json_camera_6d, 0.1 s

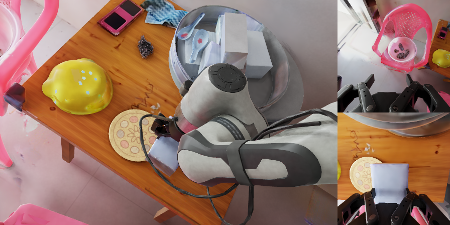R 5 90 845, -26 43 86, 85 53 -1, 76. L -632 -188 445, -22 -1 97, 96 17 22, 88. Camera 851, 27 -43 -86
{"right": {"position": [0.005, 0.090, 0.845], "rotation": [0.464, -0.727, 0.506, 0.846, 0.533, -0.009], "gripper": 0.076}, "left": {"position": [-0.632, -0.188, 0.445], "rotation": [0.169, -0.985, 0.031, 0.960, 0.172, 0.220], "gripper": 0.088}}

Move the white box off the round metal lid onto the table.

{"right": {"position": [0.030, 0.106, 0.846], "rotation": [0.557, -0.662, 0.502, 0.788, 0.612, -0.067], "gripper": 0.035}, "left": {"position": [-0.632, -0.188, 0.445], "rotation": [0.169, -0.985, 0.031, 0.960, 0.172, 0.220], "gripper": 0.088}}
